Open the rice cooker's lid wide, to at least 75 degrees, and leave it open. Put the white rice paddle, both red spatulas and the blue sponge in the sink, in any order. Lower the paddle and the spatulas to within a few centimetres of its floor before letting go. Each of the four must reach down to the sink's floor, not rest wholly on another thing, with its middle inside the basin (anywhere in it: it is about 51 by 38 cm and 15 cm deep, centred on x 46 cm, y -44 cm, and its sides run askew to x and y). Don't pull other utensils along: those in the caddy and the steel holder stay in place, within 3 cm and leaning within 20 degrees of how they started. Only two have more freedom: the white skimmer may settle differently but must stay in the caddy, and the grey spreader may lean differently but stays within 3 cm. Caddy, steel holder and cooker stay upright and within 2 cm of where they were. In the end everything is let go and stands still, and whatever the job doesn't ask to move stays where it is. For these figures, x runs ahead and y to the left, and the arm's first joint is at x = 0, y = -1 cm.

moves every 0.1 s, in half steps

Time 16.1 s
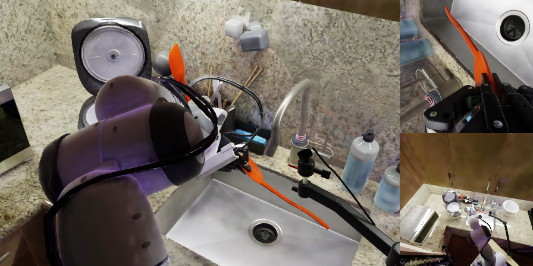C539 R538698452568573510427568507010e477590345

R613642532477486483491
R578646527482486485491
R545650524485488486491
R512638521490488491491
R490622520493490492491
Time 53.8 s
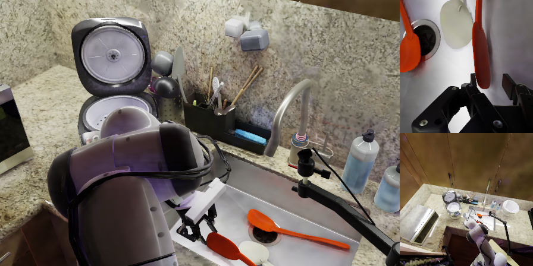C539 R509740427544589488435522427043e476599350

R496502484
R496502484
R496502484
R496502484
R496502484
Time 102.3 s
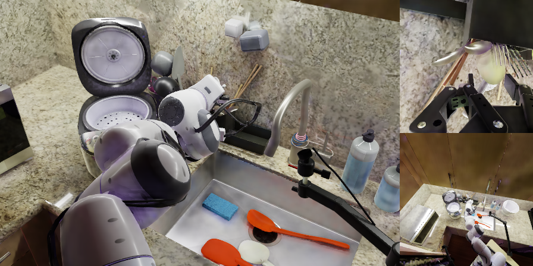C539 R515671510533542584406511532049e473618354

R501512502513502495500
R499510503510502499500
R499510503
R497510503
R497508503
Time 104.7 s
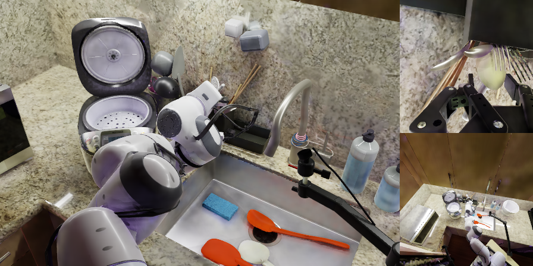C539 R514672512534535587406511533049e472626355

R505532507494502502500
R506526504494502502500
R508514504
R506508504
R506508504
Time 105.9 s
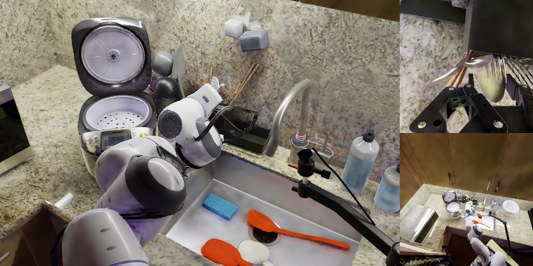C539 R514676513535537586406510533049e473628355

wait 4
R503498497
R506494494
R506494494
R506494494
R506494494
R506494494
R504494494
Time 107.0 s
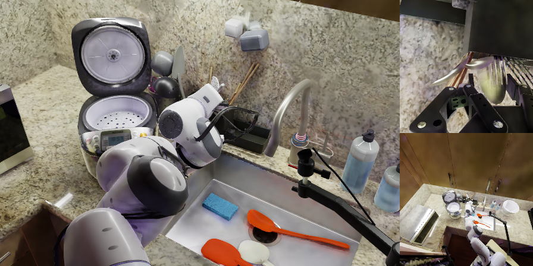C539 R515676513534537586406510533049e474628355

R504492494
R504492494
R504492494
R504492494
R504492494
R504492494
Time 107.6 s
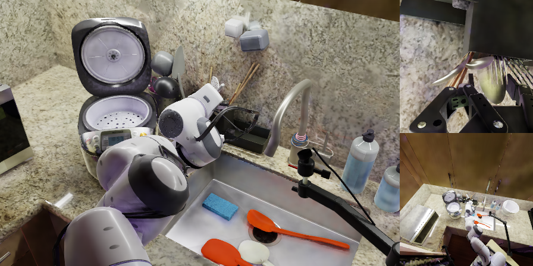C539 R515676513534538586406510533049e474627355

R504494494
R504494494
R502496495
R501496496
R499496498
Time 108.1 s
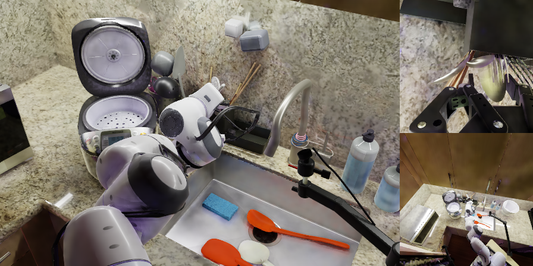C539 R515676513535538586406511533049e474627355

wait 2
R501494496
R502490495
R501492496
R501494496
R501496496
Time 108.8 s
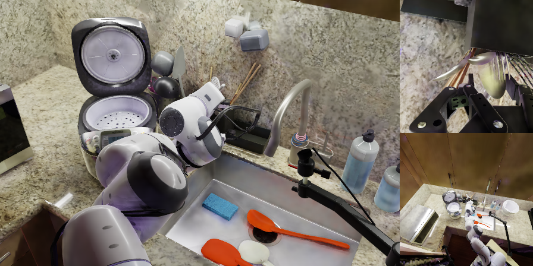C539 R516675512535538586406510533049e473626355

hold
hold
hold
hold
hold
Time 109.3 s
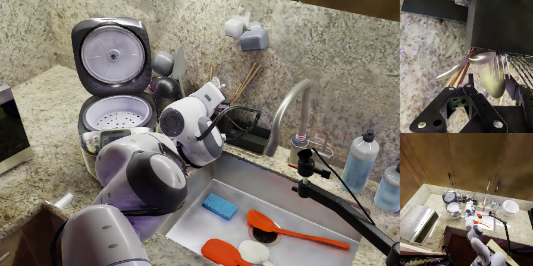C539 R516675512535538586406511533049e473625355

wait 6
R496502506
R494504508
R494504508
R494504508
R494504508
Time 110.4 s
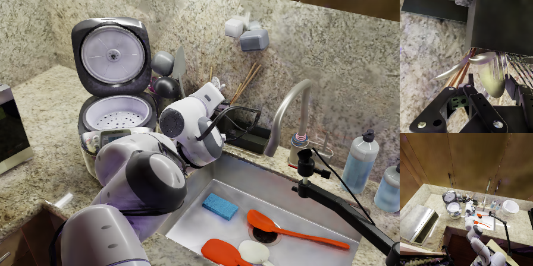C539 R516675512535538586406511533049e473625355

R494504508
R494504508
R494504508
R496506508
R498506507
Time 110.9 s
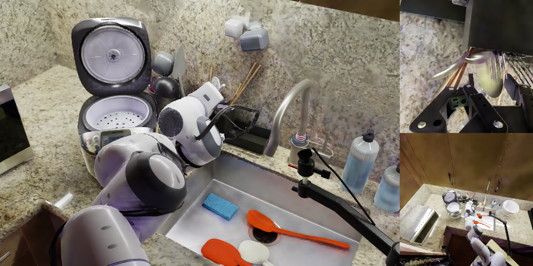C539 R515675512534538586406511533049e473626355

R501504504
R503502503
R503502503
R503502501
R503502501
R503502501
R503502501
R503502501
R503502501
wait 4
R504502501501504502500
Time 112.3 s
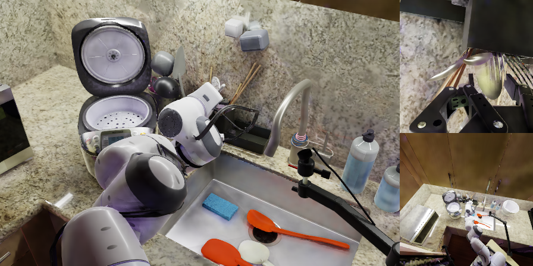C539 R515675513535538586406511533049e473627355

R505502502501510502500
R507502502500514500500
R503500501500514500500
R498500501502514499500
R500500500502516499500
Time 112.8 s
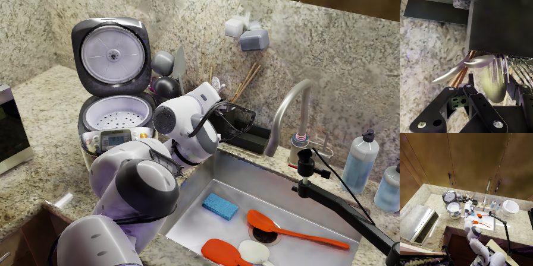C539 R516676513541538583409510540049e471631355

R502498499502516499500
R502496499502516499500
R504494499502514499500
R504494499502514499500
R504492499502510499500
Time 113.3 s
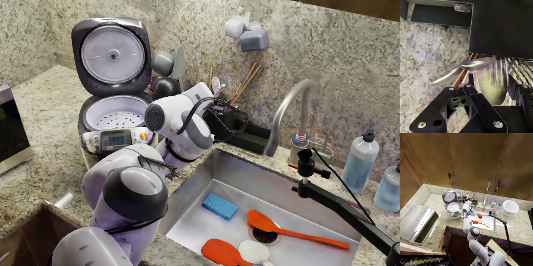C539 R516677513548538579413511548049e469635354

R504492499502506499500
R502492499
R501492497
R501492497
R501492497
R501492497
R501492497
R501492497
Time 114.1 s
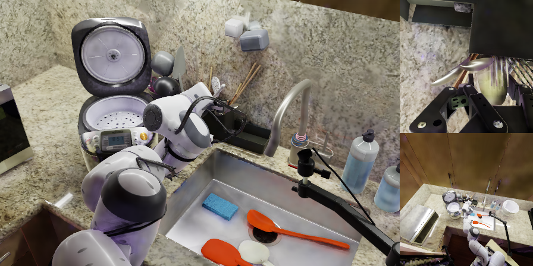C539 R516677513550538578414511550049e469636354

R501492497
R501492497
R503494497
R503496497
R505498496
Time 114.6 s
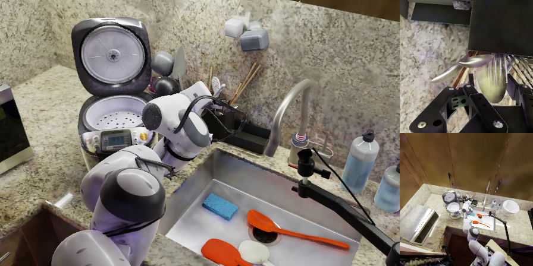C539 R516676514550537578414510550049e469636354

R505500496
R505500496
R505500496500500500460
R505500496500500500460
R505500496500500500460
R503500497500500500460
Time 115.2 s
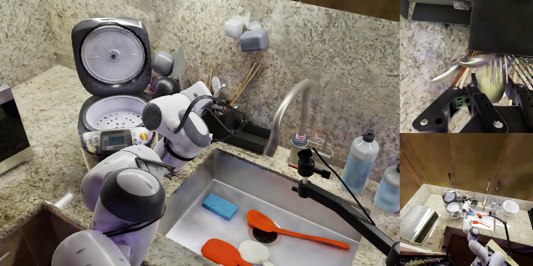C539 R516676514550537578414510550041e469636354

R503500497500500500460
R503500497500500500460
R503500497
R503500497
R503500497
R503500497
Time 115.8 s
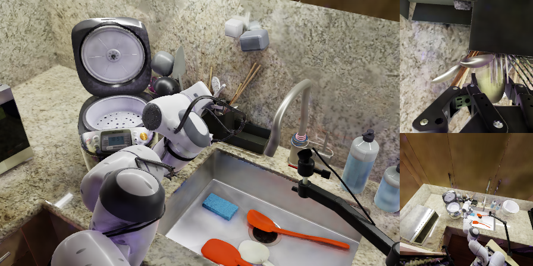C539 R516676513550537578414510550041e469636354

hold
hold
hold
hold
hold
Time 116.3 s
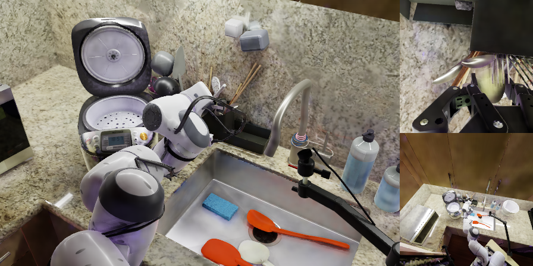C539 R517676513550537578414511550041e469635354

hold
hold
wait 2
R500496500497500503490
R500496500494502506490
R502494499493502509490
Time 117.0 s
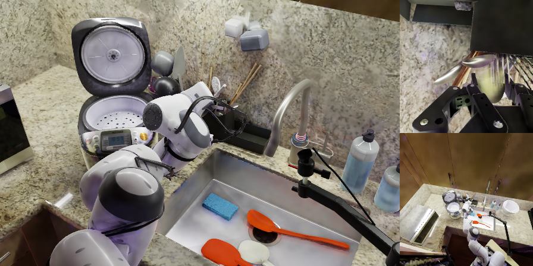C539 R517676513550538578414509551041e469635354

R502492499490502508490
R504492499488502508490
R504492501486504509490
R504492501486504509490
R504492501486504509490
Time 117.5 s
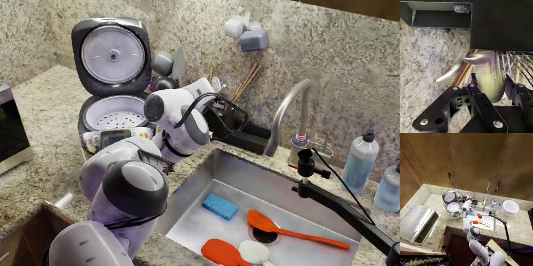C539 R517675512549543576415506552041e469631354

R505492502486502509490
R505492502486502509490
R508492504484502510490
R506494504484502510490
R506494504484502510490
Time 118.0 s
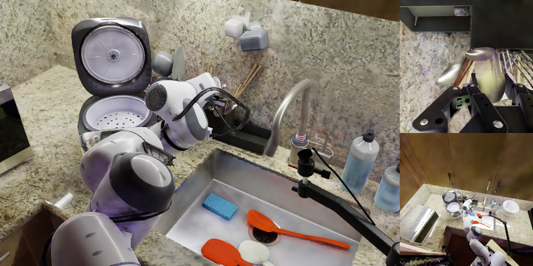C539 R517674512547550572415503553041e470626354

R506494506486502509490
R506494506486502509490
R508496506487502511490
R508496506487500511490
R508496506486500509490
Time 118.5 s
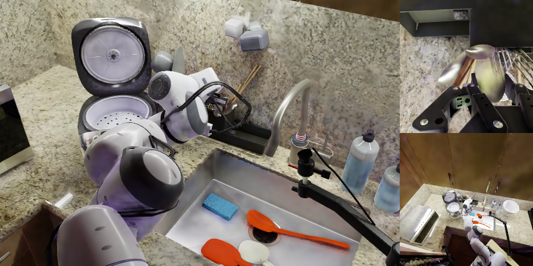C539 R517674511545556569416501554040e472623355

R508496504489500506490
R508496504491500503490
R506496504492500503490
R506496504494500502490
R506496504
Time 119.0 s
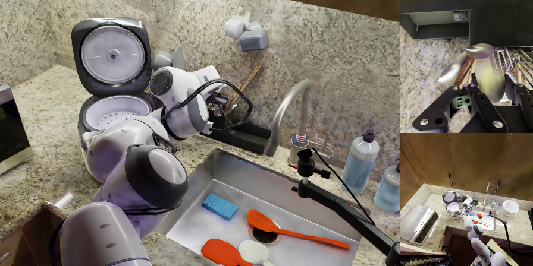C539 R517674512544559568416500554040e474622355

R506496504
R506496504
R506496504
R508496504
R508496504
R505498502
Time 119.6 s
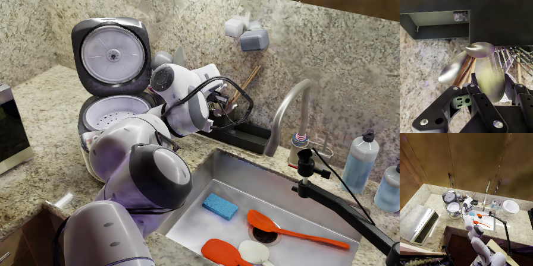C539 R518674512543561567416500554040e475622355

R505498502
R505498502
R505498502
R505498502499500498515
R505498502499500498515
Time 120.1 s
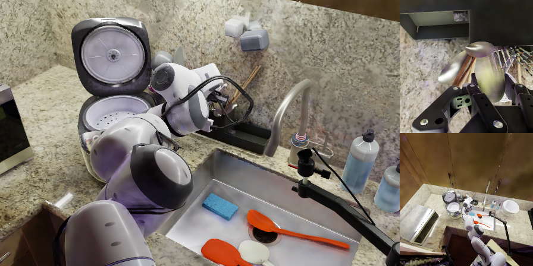C539 R517674512543561567416500554043e475622356

R505498502499500498515
R507498502501500497509
R507496502
R507496502
R507496502
R507496502
R507496502
R507496502
R507496502
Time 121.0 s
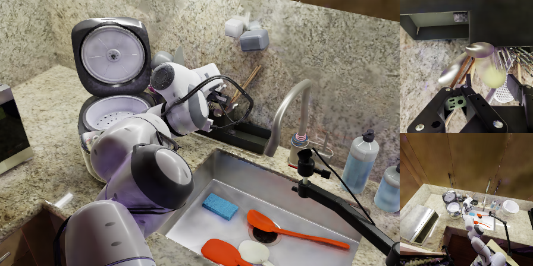C539 R518674512543561566416500554055e476622356

R505496502
R505496502
R497488492
R490480484
R483472476
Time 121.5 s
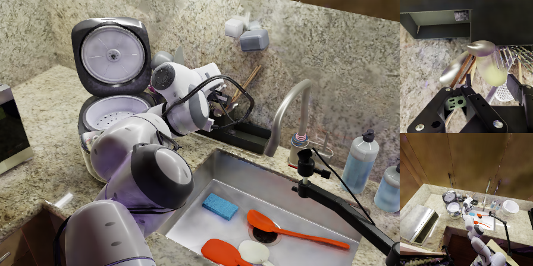C539 R518673512543561567416501554055e475621355

R477468466
R474466458
R474468452
R474472439503498497500
R475476430505496496500
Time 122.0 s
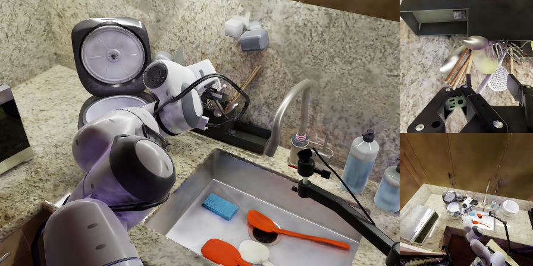C539 R514668508543560568415501553055e469615353

R472482410508492493500
R471488394509488490500
R472492391509488490500
R474494392507490491500
R480494409506492494500
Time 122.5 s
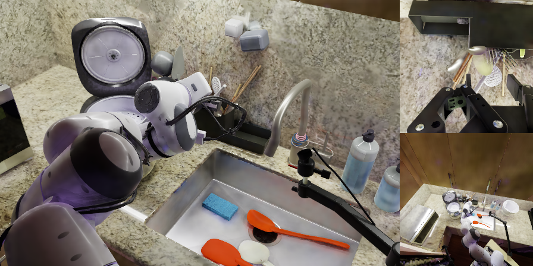C539 R508667495541552575411503546055e457605345

R486490426505494496500
R494488447
R497486463
R498486475
R496486482
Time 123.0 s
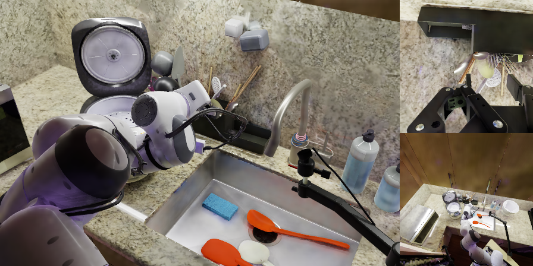C539 R508667489541551576411504545055e454601342

R495486487
R493486487
R493486487
R493486487
R501482508511504500500
R506480528518510498500
R514478552527518497500
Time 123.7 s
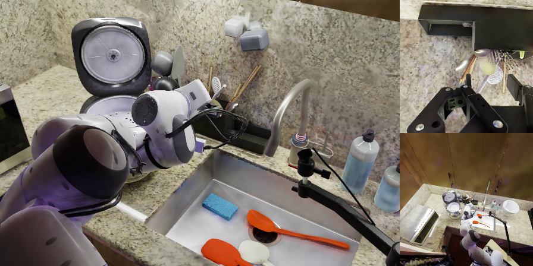C539 R508666489541550576411503546055e453601342

R518482574534522494500
R512496581531520493500
R504506582529516492500
R495520570521510493500
R494526560515506495500
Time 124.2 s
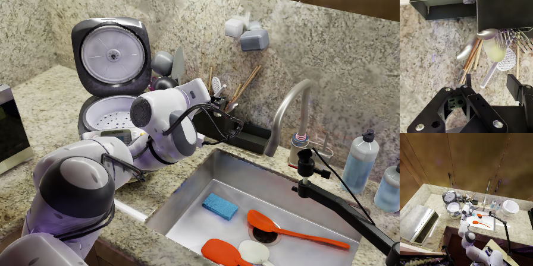C539 R514663498552537577418497557055e451621345

R495528551509502497500
R499528545508500497500
R501524540
R500522536
R496518529
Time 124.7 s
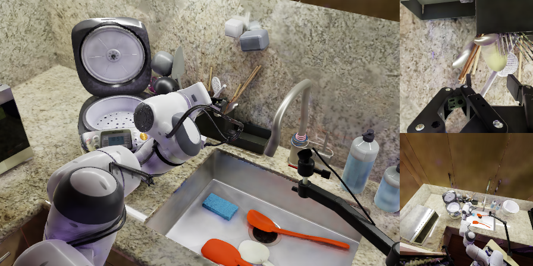C539 R516667503553534578418498557055e454629348

R490514525
R488510519e513516506
R486508515e510512505
R488508513
R490506512
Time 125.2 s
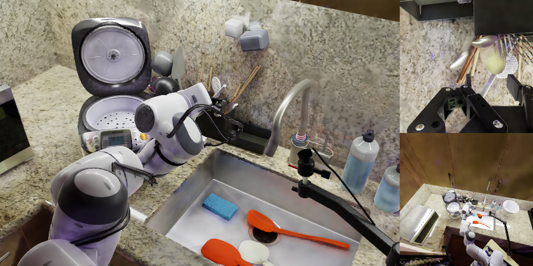C539 R516667504553534578418497557055e456630349

R490506512
R490506512
R493506511
R495506510
R494506508
R494506508
R497512514
R498518518
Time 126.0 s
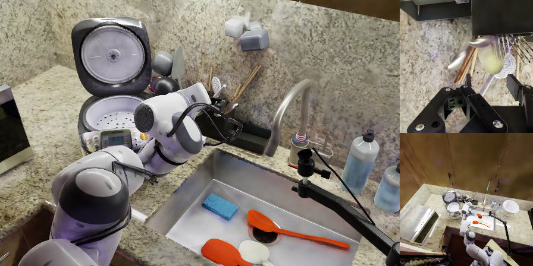C539 R515668505553534578418497557055e456631349

R500524523
R501528525
R501530527
R499530528
R499528526e534524513
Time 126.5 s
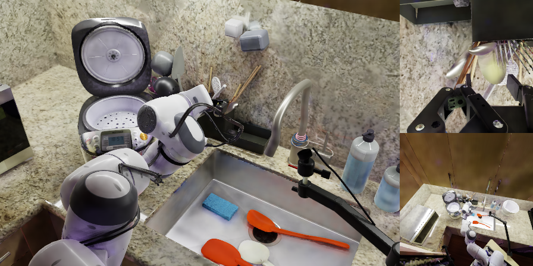C539 R516671508553534578418497557055e460634351

R496528525e534520513
R497522520
R497516516
R497514510
R496514508
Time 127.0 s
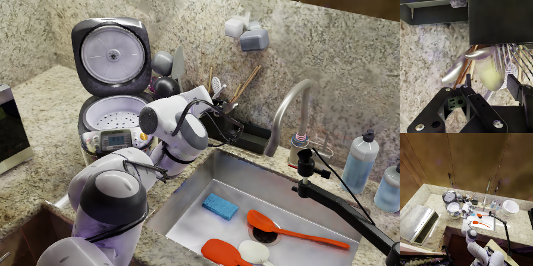C539 R517672510553533578418497557055e463635352

R494514506
R494514506
R494514506
R496512506
R496512506
R495510504
R497508503
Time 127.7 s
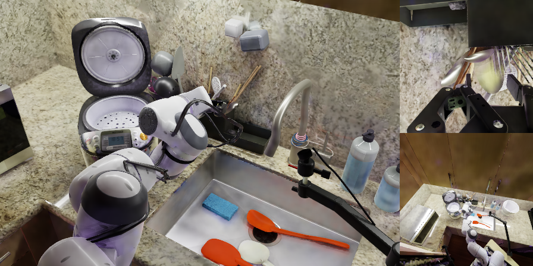C539 R516673510553533578418496557055e463635352

R497506503
R497506503
R497506503
R497506503
R499504503
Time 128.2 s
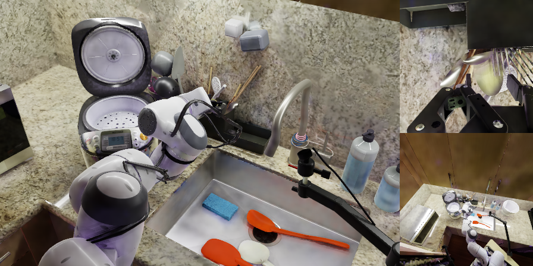C539 R516674510553533578418496557055e463636352

hold
hold
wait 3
R501504502
R501508504
R502512506
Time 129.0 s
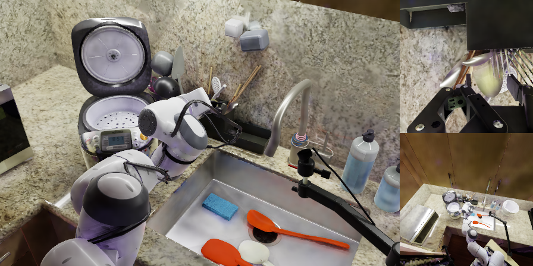C539 R516674511553533578418496557055e464636352

R503514508
R502512506
R503510503
R503506501
R504504501e505492502
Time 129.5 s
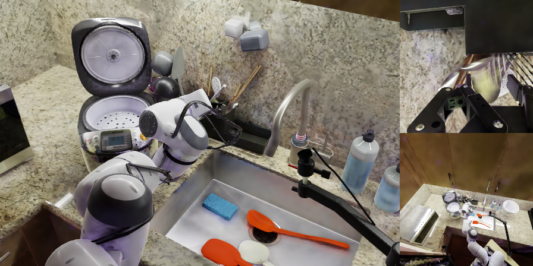C539 R516676512553533578418496557055e466638353

Re503492501
hold
hold
R501498497
R501498497
R501498497
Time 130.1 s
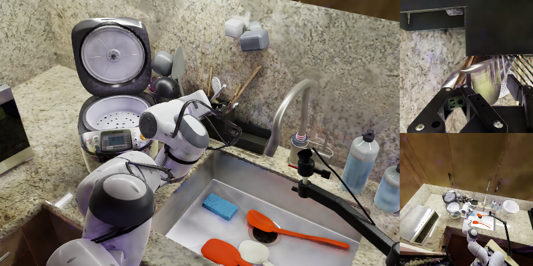C539 R516677512553532578418497557055e466638353

R501498497499502504460
R501498497499502503460
R501498497499500503460
R499496498499500503460
R499496498499500503460
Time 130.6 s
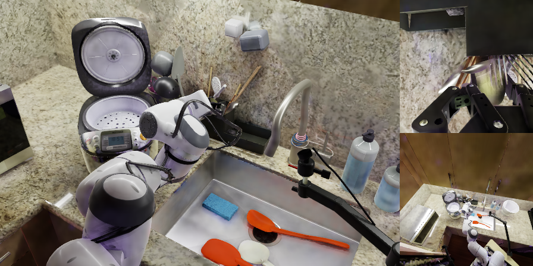C539 R517677512553532578418497557042e466638353

R499496498499500503460
hold
hold
hold
hold
hold
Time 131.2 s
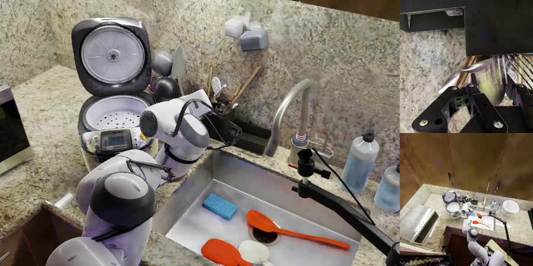C539 R517676512553533578418495557042e466637353

hold
hold
hold
hold
hold
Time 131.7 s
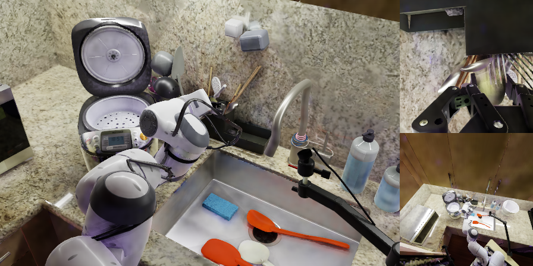C539 R516676512553533578418496557042e466637353

R502498499497500503490
R502494499496500506490
R503492501495500510490
R503490503493500511490
R504490505492500513490
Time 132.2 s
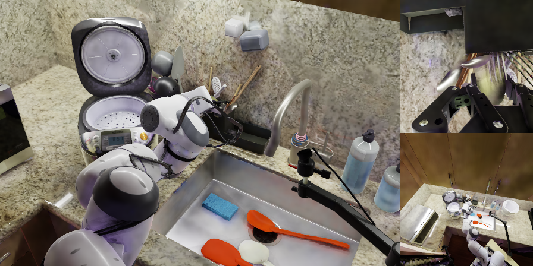C539 R516675512551537577418494557042e467633353

R506490504492502513490
R508492504491502512490
R508492506491502512490
R508494506490502512490
R509496507490502512490
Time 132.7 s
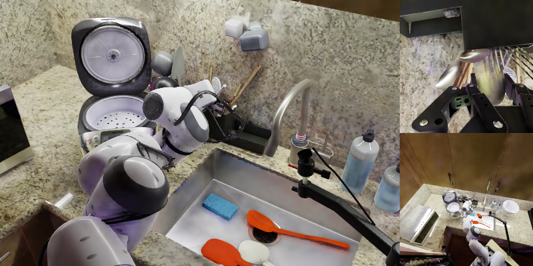C539 R516674512548545575419491557042e469627354

R511496507490502512490
R511496507489502510490
R513498506489504510490
R513498506489504510490
R513500506489504510490
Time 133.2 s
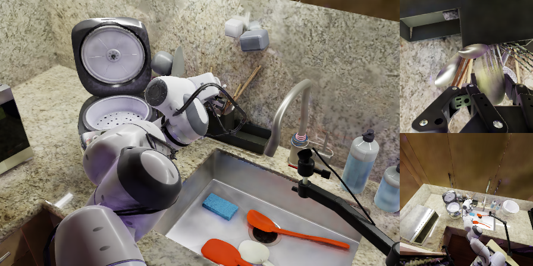C539 R516673512546552572420490558042e472623355

R513502506489504510490
R515504505488504508490
R515506505488504508490
R515506505488502508490
R515506505490502508490e539500507
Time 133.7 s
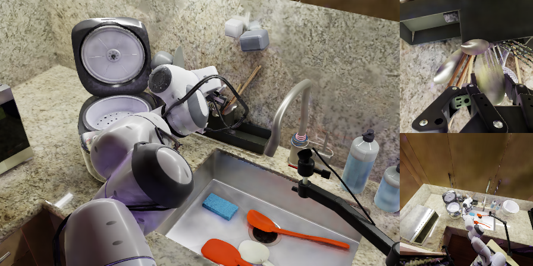C539 R516672513543559568420490559042e476621355

R512508504492502507490
R513508502495504504490
R513508500497504503490
R513512500
R513512500
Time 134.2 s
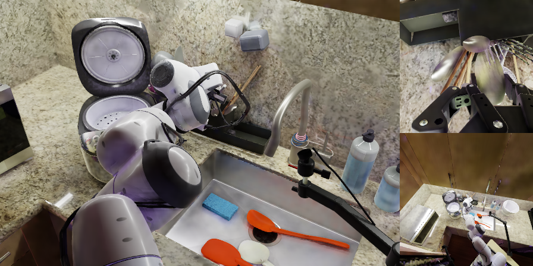C539 R516672513542561568420489559042e478620356

R515512499
R516512498
R516512498
R516512498
R516512498
R518512498497506503490
R518512498498508505490
